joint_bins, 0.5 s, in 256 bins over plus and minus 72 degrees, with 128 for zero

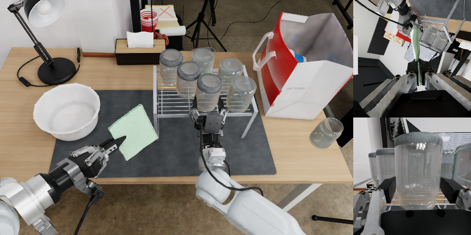R joints -20 57 -33 95 42 9 52, 704 -138 206, 98 -2 17, -2 -100 -1, 73. L joints 73 17 -33 -131 53 7 -6, 476 103 325, 70 -70 -16, 56 66 -50, 6. Camera 153 14 857, 58 -6 -81, -5 -100 4

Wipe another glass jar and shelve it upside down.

128 128 128 128 128 128 128 83 128 128 128 128 128 128 128 0
